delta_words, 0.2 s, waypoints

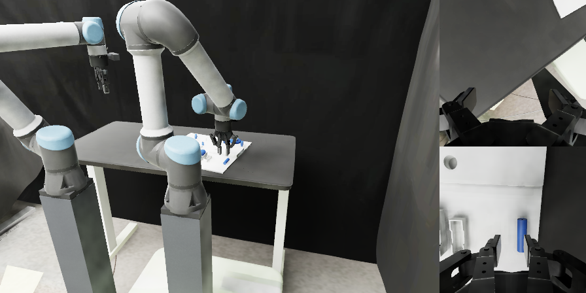R 15 524 1204, 1 100 0, 92 0 -39, 28. L -531 258 1304, -1 100 3, 56 3 -83, 85. Camera 585, 0 38 92, 100 1 0

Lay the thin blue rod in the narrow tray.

R right 6 down 5 near 5 tipaway 0
